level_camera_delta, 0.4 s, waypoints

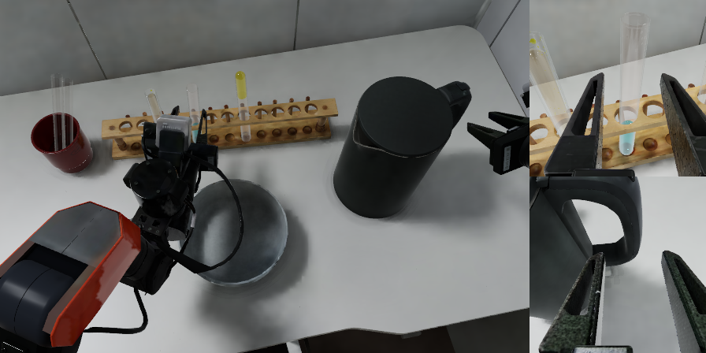R 320 566 363, -38 53 76, 89 1 45, 35. L -117 602 401, 9 6 99, 99 8 -9, 35. Camera 756, 0 90 44, 100 0 0

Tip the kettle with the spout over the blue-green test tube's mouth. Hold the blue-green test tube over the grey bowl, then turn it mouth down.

R485525538500497500501 L503510530499500502501
